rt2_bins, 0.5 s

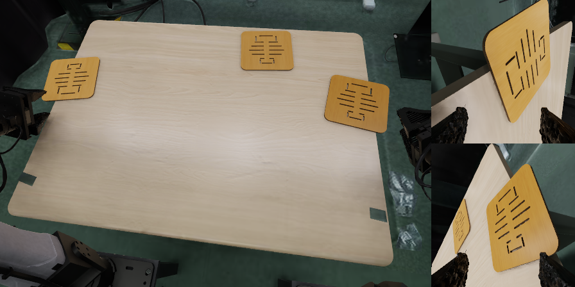R 352 -330 81, 86 25 -44, -27 -50 -82, 55. L 341 475 48, 77 -3 -63, 62 -14 77, 57. Camera 55 -12 547, 41 10 -91, 13 -99 -5

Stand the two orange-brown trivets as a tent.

0 128 128 127 128 129 128 106 124 130 122 150 106 113 105
